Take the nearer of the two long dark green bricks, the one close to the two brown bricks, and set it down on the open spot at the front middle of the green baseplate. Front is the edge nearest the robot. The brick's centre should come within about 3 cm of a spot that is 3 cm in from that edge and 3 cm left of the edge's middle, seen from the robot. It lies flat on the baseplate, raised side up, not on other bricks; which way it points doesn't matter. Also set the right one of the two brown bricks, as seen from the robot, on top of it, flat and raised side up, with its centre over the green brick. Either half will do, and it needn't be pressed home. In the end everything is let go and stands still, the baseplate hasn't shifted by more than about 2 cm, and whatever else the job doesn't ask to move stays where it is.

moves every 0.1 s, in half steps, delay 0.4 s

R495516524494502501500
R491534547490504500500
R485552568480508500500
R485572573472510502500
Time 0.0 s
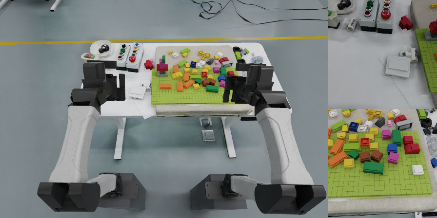C559 R574645356500570571600500500073 L450647360504564577600502493074

R486574571470514501500
R492558549477514501500
R491554550478514499500
R491552550477514501500
R489554556478512499500
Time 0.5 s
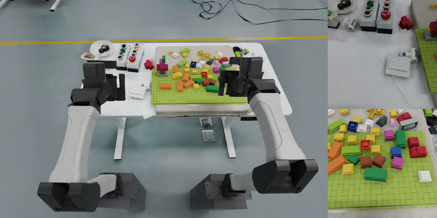C559 R571652369500576565600501498073 L450647360504564577600502493074

R490558545476510500500
R493550530481510499500
R494540525486508500500
R495536521488506499500
R495536521488506499500
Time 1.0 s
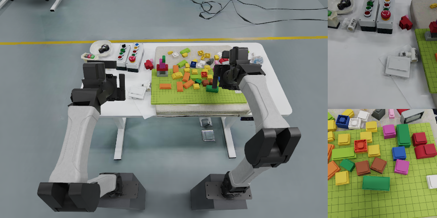C559 R569659380503584555600501493073 L450647360504564577600502493074

R494540515487506498500
R492542514487504498500
R493542513487504498500
R495540514487504498500
R496538512488504499500
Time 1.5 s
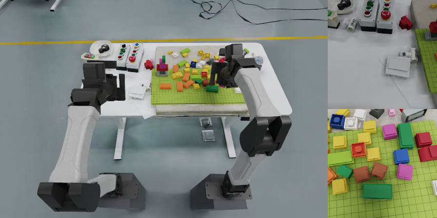C559 R568661385504585552599501490073 L450647360504564577600502493074

R497536508490504497500
R497534500490504497500
R497530500491504499500
R497530498491502499500
R497530498490502497500
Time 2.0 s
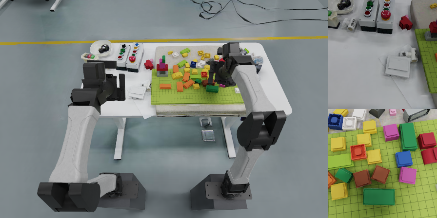C559 R568663387504586550599501489073 L450647360504564577600502493074

R497530498490502497500
R497530500491502499500
R497532500491502499500
R498532499490502497500
R497532500490502497500
R497532500491502499500
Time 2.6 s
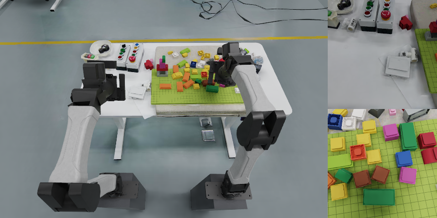C559 R568663387505586550599501489073 L450647360504564577600502493074

R498534499491502499500
R497534498490502497500
R497534498490502497500
R497534498490502497500
R498534499490502497500
R498534499490502497500
R497534498490502497500
R498534499491502499500
R498534499491502499500
R497534498490502497500
R497534498490502497500
R498534499490502497500
R498534499490502497500
R498534499490502497500
R496556509490502497500
R496576519490500497500
R496572517491500499500
R497572508488500499500
R498572506487500498500
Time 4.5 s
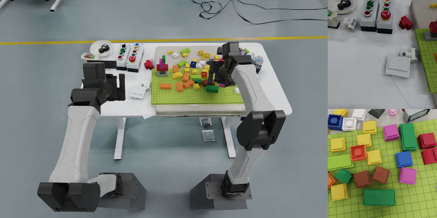C559 R568664388505587550599501489073 L450647360504564577600502493074

R497574508487500498500
R497574505487500498500
R496564502488500499500
R498556499488500499500
R498556496487500498500
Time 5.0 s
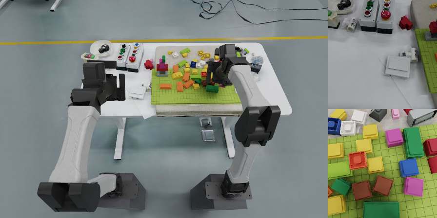C559 R567671394505586551599501489073 L450647360504564577600502493074

R497558500487500498500
R498554503490500497500
R498546506491500499500
R498536503
R497530500
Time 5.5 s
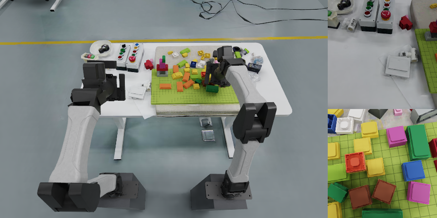C559 R567675396505587549599501489073 L450647360504564577600502493074

R499524502
R497522500
R497522500
R497522500
R497522500
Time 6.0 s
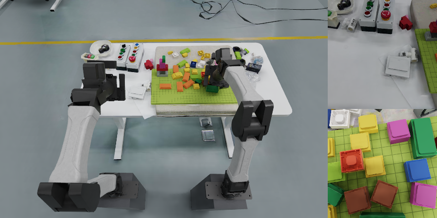C559 R567679396505588547599500489073 L450647360504564577600502493074

R497522500
R497520500
R498514499
R500506500
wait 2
R503502500501502498460
R503502500501502498460
R502502497500500500460
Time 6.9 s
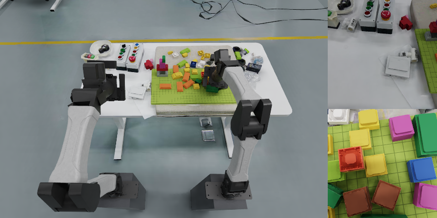C559 R567681397505589546599500489073 L450647360504564577600502493074

R502504494497500500460
R500504493497500500460
R501504496
R499504494
R499504494
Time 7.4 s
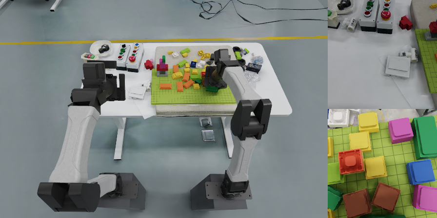C559 R567681397506588547599500489060 L450647360504564577600502493074

R501504496
R501504496
R501504496
R501504496
R499504494
R501504496
R501504496
R501504496
R501504496
R501504496
R501504496
R501504496
R501504496
R501502496
R500502497
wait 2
R501476496
R501448496
R498408486504490501490
R494378481512482501490
R469398468512470501490
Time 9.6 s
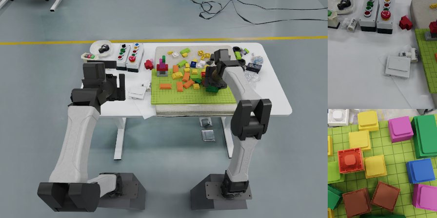C559 R567681396506589545599499489060 L450647360504564577600502493074

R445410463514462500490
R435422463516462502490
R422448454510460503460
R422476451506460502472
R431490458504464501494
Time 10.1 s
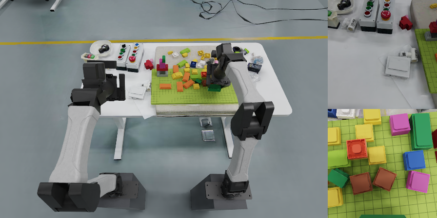C559 R565669391503590543600498497049 L450647360504564577600502493074

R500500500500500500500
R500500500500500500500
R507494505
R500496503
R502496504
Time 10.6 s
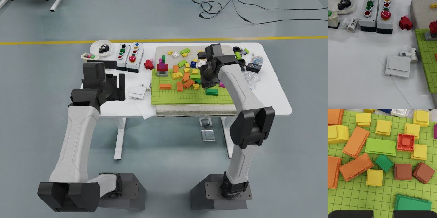C559 R550667384492590543598499519000 L450647360504564577600502493074

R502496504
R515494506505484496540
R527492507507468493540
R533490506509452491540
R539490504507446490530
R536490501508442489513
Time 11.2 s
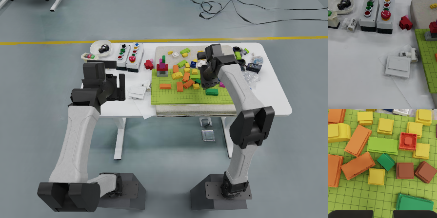C559 R551667384493590543598499518009 L450647360504564577600502493074

R530488499510438490506
R524488497510436490500
R525488496510436490500
R525486496510436490500
R524484497511436491500
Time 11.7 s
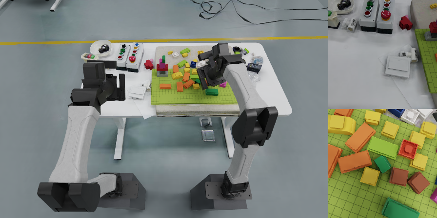C559 R558666386486589543589493544062 L450647360504564577600502493074

R523480502514436490500
R523478509516436492500
R525474513516436492500
R524476517519436491500
R525482520519438491500
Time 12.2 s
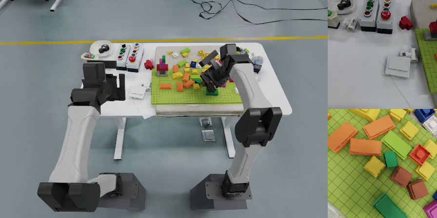C559 R563667384476590537567488573061 L450647360504564577600502493074

R523484519516442492500
R519484518515452493500
R516484519515460496500
R516484516515466496500
R517484514514468498500
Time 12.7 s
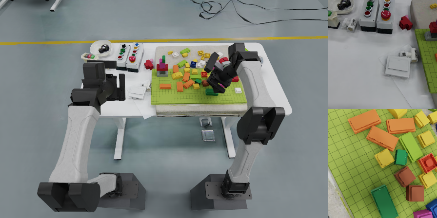C559 R569665383468590529537484591061 L450647360504564577600502493074

R521486512512470497500
R518486513511472498500
R512488514511480498500
R505488513510486500500
R503488510507492500500
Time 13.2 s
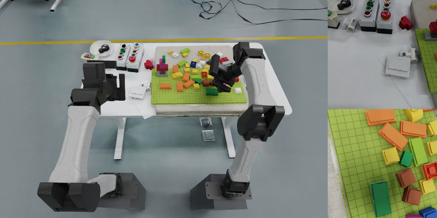C559 R572665384464590525518480596061 L450647360504564577600502493074

R501488508507496500500
R503490507506496502500
R504490505506498502500
R503490507506498502500
R504490505506498502500
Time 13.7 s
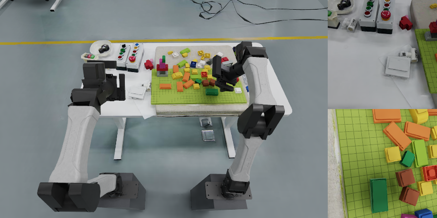C559 R573664385463590524510478597061 L450647360504564577600502493074

R504490505506498502500
R504490505506498502500
R504490505504498501500
R504490505506498499500
R504492505
R504492505
R504492505
R504492505
R504492505
R504492505
R504492505
R504492505
R505492503
R503492502
R502492501
R502492501
R502492501
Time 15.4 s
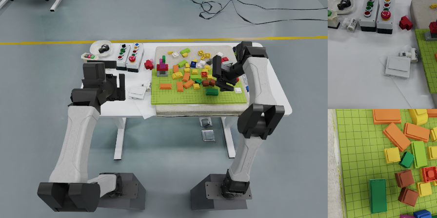C559 R574664385463589525509477597061 L450647360504564577600502493074

R488518503496500502500
R477542508492500501500
R477544505489500502500
R471562499482502502500
R470566498477502501500
R471564496477502501500
R477556498480504500500
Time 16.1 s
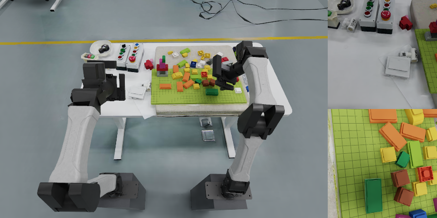C559 R573665388463589526509475596061 L450647360504564577600502493074

R481536499486504500500
R484520501491504499500
R484514501494504498500
R486518500494502498500
R487522501494502498500
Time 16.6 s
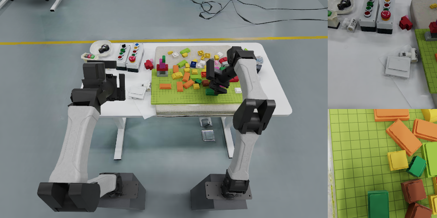C559 R569677388461591516509486599061 L450647360504564577600502493074

R489526502495502497500
R489526502494504498500
R489524495492504497500
R491524491490504497500
R493524490491502499500
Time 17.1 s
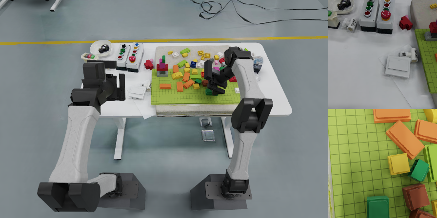C559 R567678390461591516509486599061 L450647360504564577600502493074

R495522489491502499500
R495520489491502499500
R495520489491502499500
R495520489491502499500
R495520489491502499500
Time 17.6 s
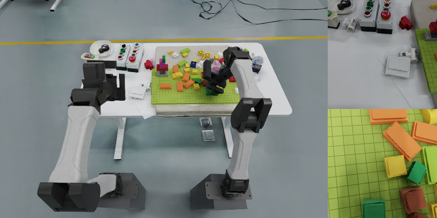C559 R567678390461591517509486599061 L450647360504564577600502493074

R495520489492502497500
R495520489492502497500
R496516492494502498500
R496512495
R498510496
R499510494
R499510494
R499510494
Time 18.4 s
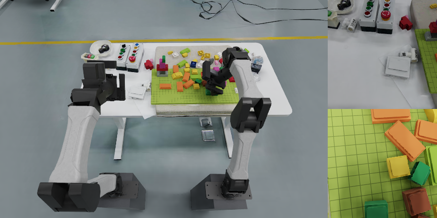C559 R566679390462591515509487599061 L450647360504564577600502493074

R499510494
R499510494
R499508494
R498508496
R498506496
R498506496
R498506496
R498506496
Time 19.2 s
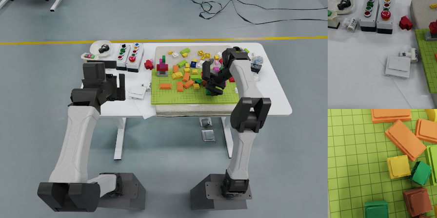C559 R566680389462591515510488599061 L450647360504564577600502493074

R498506496
R498506496497500498460
R500504497498500499460
R501504498498500499460
R501504498497500500472
R501504498497500500472
R501504498498500499472
hold
R501504498
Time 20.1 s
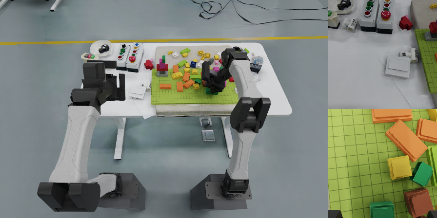C559 R566680389462591514510488599029 L450646360504563577600502493074

R501504498
hold
hold
R501504498
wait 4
R501472496504500501490
R499442494509500501490
R492400477510512503490
R483362468517522504490
R456368469518530506490
R431380473518534506490
R416410469513536507490
R441448470503530507490
R448478473498532506490
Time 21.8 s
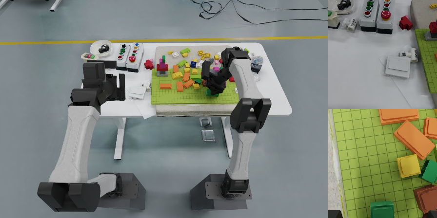C559 R564674384464592513517493598029 L450646360504563577600502493074

R446488479499534504490
R439488476499536504490
R446474476503528507490
R467480488505522506490
R488488499508518506490
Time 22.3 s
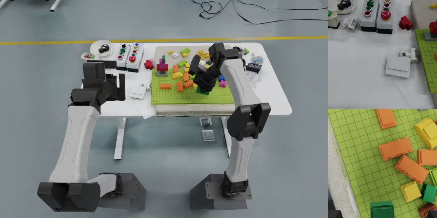C559 R547670381467592519535493593029 L450646360504563577600502493074

R498496503507516505490
R499494502505512503490
R498488503508510503490
R495486504509506504490
R496488499507504505490
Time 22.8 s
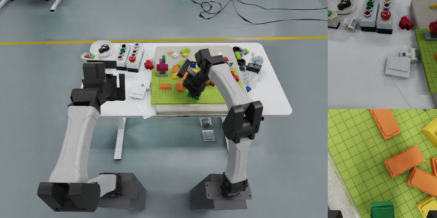C559 R540677380469593520545496589029 L450646360504563577600502493074

R494486501507502505490
R497486505507500505490
R497490505507500505490
R497494505505500503490
R498496503
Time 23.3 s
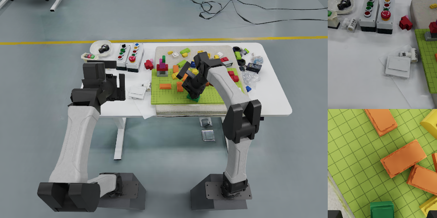C559 R539680380470593521548496588029 L450646360504563577600502493074

R497496500
R497496500
R498494499
R498494499
R498494499
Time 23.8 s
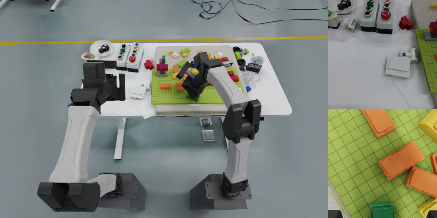C559 R539680381469593522548495587029 L450646360504563577600502493074

R498494499
R498494499
R498494499
R500494497
R500494497
R500494497
R501494496
R501496496
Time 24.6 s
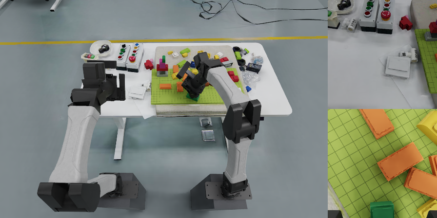C559 R539680381469592523548495587029 L450646360504563577600502493074

R501494496
R501494496502500501529
R500494497502500501529
R501494496502500501526
R500488500503500502506
R499486502
R499484502
R499484502
R499484502
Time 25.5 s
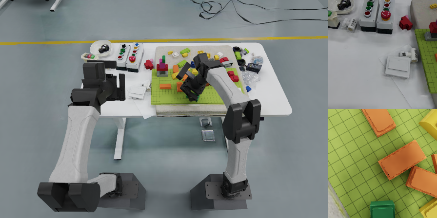C559 R539681381470593521548496587057 L450646360504563577600502493074

R499484502
R499484502
R500442500
R503400500505500503500
R516364516515500510500
R526354539526500519500
R549412542522498521500
R567466548519496521500
R573504545515494520500
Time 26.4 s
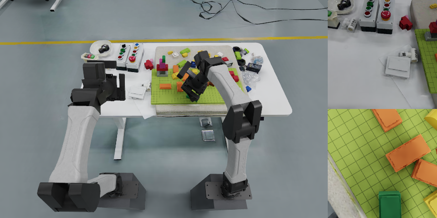C559 R540671379470593520548497587057 L450646360504563577600502493074

R547508527510490517500
R544510521510488517500
R548508529513488519500
R556512532515488520500
R547508527513492517500
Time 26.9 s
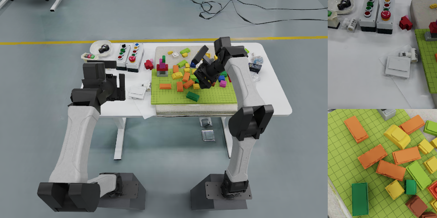C559 R554662387461587531553494584057 L450646360504563577600502493074

R547518527510492517500
R543520526508490516500
R541520529508488516500
R543514529511490513500
R535496527515492510500
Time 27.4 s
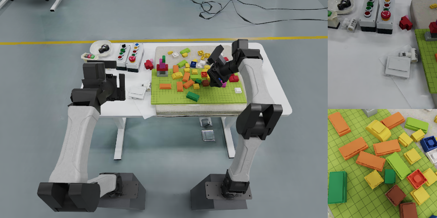C559 R566664392453580537553492584057 L450646360504563577600502493074

R524482525516492509500
R519476526517492507500
R517480524515494506500
R519486521511496505500
R520486520511496505500
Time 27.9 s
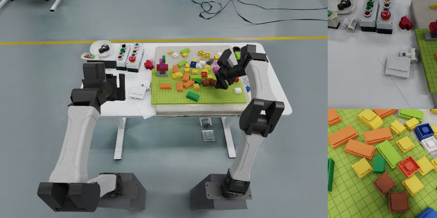C559 R574670395446576536552496586057 L450646360504563577600502493074

R520486520511496505500
R522484518512496504500
R517484517510496503500
R512482514510496503500
R508482513509496501500
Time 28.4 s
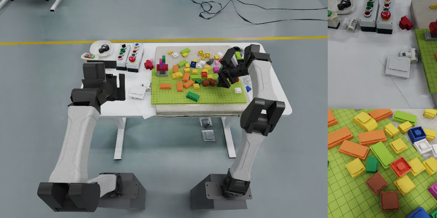C559 R576671397444574537551495586057 L450646360504563577600502493074

R507482510509496501500
R507482510509496501500
R507482510509496501500
R507482510509498501500
R507482510509498501500
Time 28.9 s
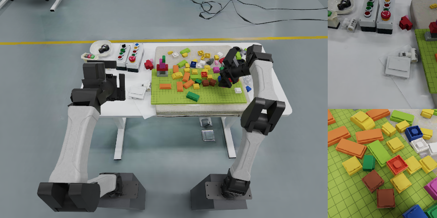C559 R578671398444574538551495586057 L450646360504563577600502493074

R507484510509498501500
R507484510509498501500
R507484510509498501500
R507484510509498501500
R507484510509498501500
R506484509509498501500
R504486508507498500500
R501488506
R499488504
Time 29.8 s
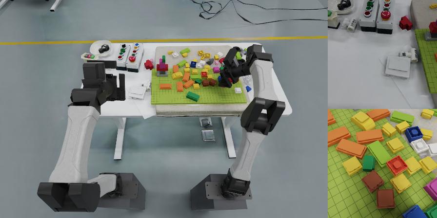C559 R578671398443573538551494586057 L450646360504563577600502493074

R500492503
R499494502
R499496502
R500496500
R500496500
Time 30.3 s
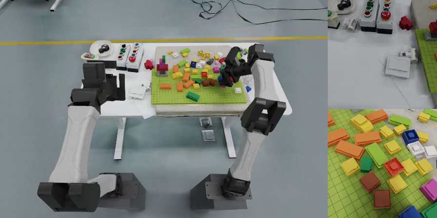C559 R578670399443572540550492586057 L450646360504563577600502493074

R500496500
R500496500
R500496500
R499496502
R486514510499500502500
R474530516
R475532511
R466548503486500502500
R463550503483502503500
R467550508486502502500
R474542509490504500500
R481530506491504499500
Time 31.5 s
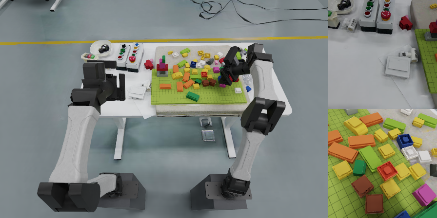C559 R577671402443570542550488586057 L450646360504563577600502493074

R483530500490504497500
R484534498488504499500
R483534500490504497500
R483532503491504499500
R484534501491504499500
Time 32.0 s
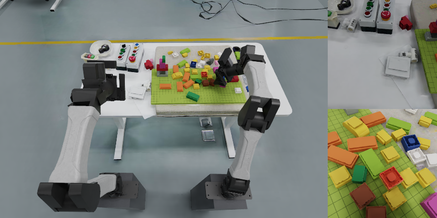C559 R573675405442571541549491586057 L450646360504563577600502493074

R485534497488504499500
R489534492487502498500
R491532489487502498500
R493526490488502499500
R493518493491502499500
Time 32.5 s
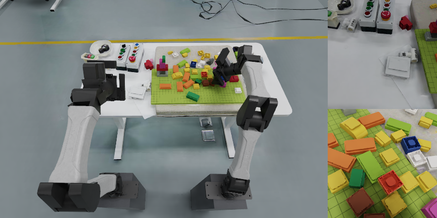C559 R571677407442570542550490586057 L450646360504563577600502493074

R493516493493502500500
R493516493493502500500
R493516493491502499500
R493516493491502499500
R495516494494502498500
R493514495494502498500
R493514495494502498500
R493514495494502498500
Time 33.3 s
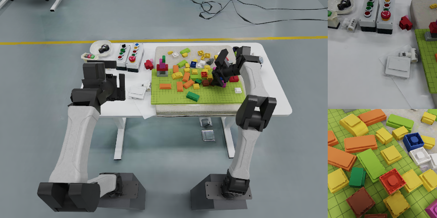C559 R571679406442571540550493586057 L450646360504563577600502493074

R493514493494502498500
R492514494494502498500
R493514493494502498500
R493514493491502499500
R493514493493502500500
R493514493494502498500
R493514495494502498500
R493514495494502498500
R493514493494502498500
R493514493494502498500
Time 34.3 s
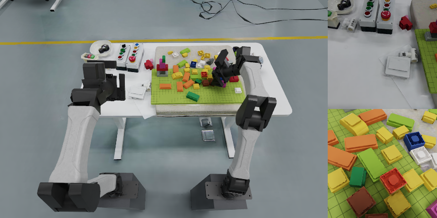C559 R571679406442571540550492586057 L450646360504563577600502493074

R493514493493502500500
R493514493491502499500
R493514493491502499500
R493514493494502498500
R492512497
R493510495494502498500
R493512493493502500500
R493512493494502498500
R493512493494502498500
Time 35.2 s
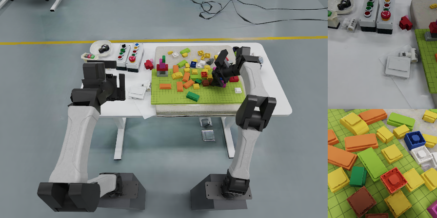C559 R571679406442571540550492586057 L450646360504563577600502493074

R493512493494502498500
R491516489491502499500
R487520483488502499500
R487524481486502500500
R485524480486502500500
R486522482488502499500
R489522485488502499500
R489522485488502499500
R491518489491502499500
R492518487491502499500
